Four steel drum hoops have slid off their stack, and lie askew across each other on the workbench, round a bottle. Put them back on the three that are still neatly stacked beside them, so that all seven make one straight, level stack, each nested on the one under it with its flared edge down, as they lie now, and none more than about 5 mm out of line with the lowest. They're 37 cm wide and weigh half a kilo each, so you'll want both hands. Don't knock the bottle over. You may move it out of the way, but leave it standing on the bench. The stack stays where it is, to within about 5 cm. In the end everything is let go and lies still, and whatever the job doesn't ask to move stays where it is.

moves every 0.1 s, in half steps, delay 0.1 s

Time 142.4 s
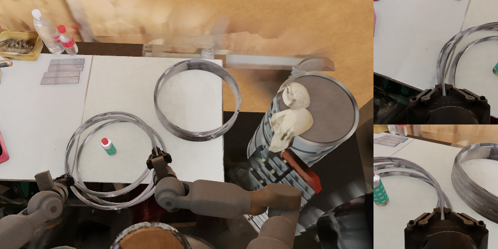C566 R476797357477563574594494534007e583751291 L394801329486581557594493533008e352697226

R537430540e529474509 L538430536498500502492
R565430563498504502493 L562428560496502501492
R580434574494502501493 L578430572494502501492
R588430584496504501493 L585428579496504501492
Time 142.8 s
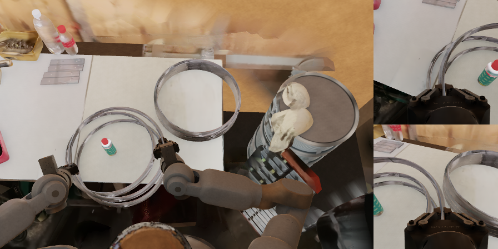C566 R485786364477567571594496534007e590744293 L403788337485584552593495535008e351693239

R587434579496504501493 L583432577494504501492
R588454584498502502493e563418512 L585452581496504501492
R594474587498502500493e562416508 L588472586498504502492
R600490586 L594490585
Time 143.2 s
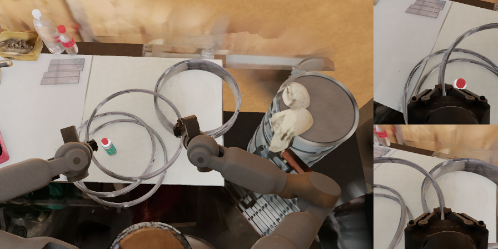C566 R502776379477570568594499533007e602731294 L420777352485586548594497534008e357676275

R602496586498504500493 L596494587498502502492
R602502584 L595500589
R601502588e529448495 L595504591
R600510584e524448502 L593514589502502498492e577532586
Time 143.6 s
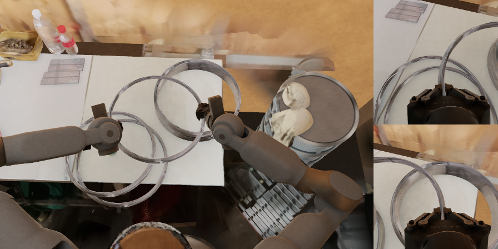C566 R522777396477571566595500533007e611721291 L440777369485587546594499533008e376669302

R602516584 L595518589e575550575
R601522582500504498493 L594524585
R601524582 L596522585
R598522584 L594520587e588552553
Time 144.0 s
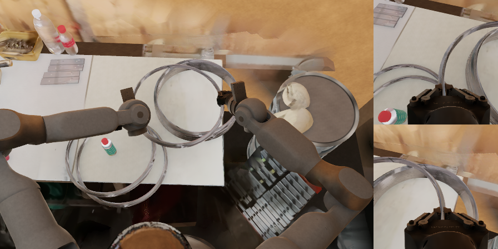C566 R542781412478571567595499532007e614714292 L459782386486587547595499532008e393676318

R597522581502504500493e489472526 L590520586502502498492e585560545
R576526563e487476528 L569524566
R556528549 L550526548
R525516527 L522516524
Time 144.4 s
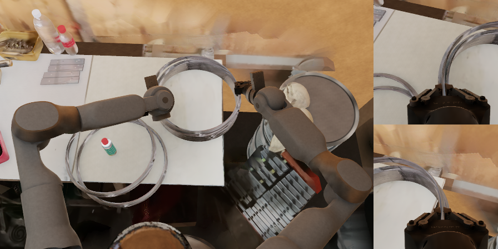C566 R558787425479571567595499531007e612711295 L476787400487587548595498530008e409685327

R510504510 L506502509
R501496504 L499496504
R501496504
R501496504
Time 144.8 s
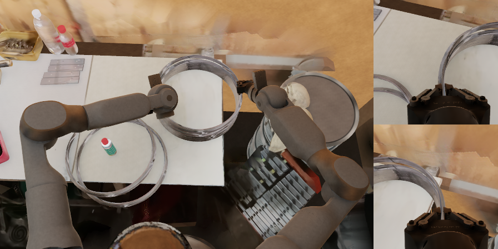C566 R560788427479571567595499531007e611711297 L478789402487587548595498531008e412686328

R501496504
R501498504
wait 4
R502504500 L500508500
R502508498498500498493 L500514500
R502508498 L498516500498500498492
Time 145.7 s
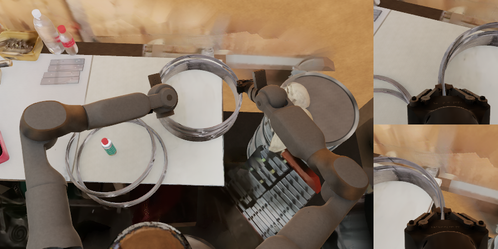C566 R560788428479571568595499530007e611711297 L478789403487587548595497531008e412687328

R500510498 L496514499
R498510498e499484508 L496514499e496520499
R498510498e500480508 L496514499e496520499
R500508498 L496512497
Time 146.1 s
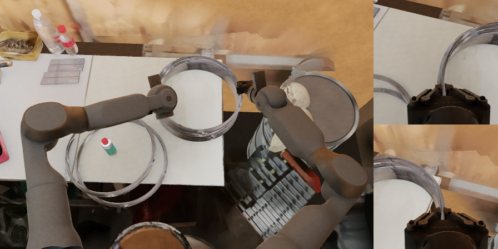C566 R561790427480571567595498530007e610710298 L478791402488587548595497530008e412689328

R498508500 L496510501
R498506500 L496510501
R498506498 L496508499
R498504498500500500521 L496504499500500502520
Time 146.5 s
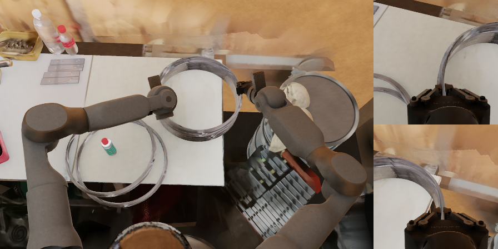C566 R561791428480571567595498530007e610709299 L478792403488587548595496531008e412690328

R498504498500500500521e499488504 L496504499500500502520
R497504495500500500517e499488504 L498504500500500500516
R495508493498498500505 L498504498500500500505
R493506495 L498504498
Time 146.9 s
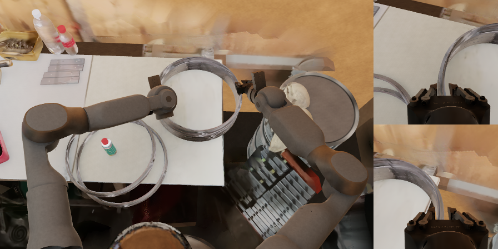C566 R561791428481571568595497530027e610707299 L478792403488587548595497531026e412690328

R496504497 L498504498
R498502498
hold
hold
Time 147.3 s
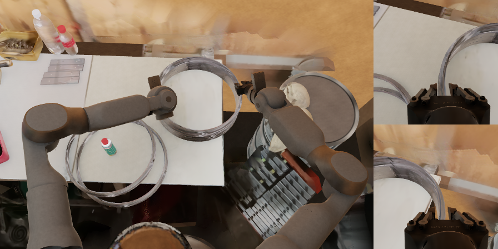C566 R561792427480571567595498530027e610707299 L477793403487587548595497531027e412690328

hold
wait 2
R496478497 L498476498
R493456497 L495452495
R474454487 L478448488504500499500
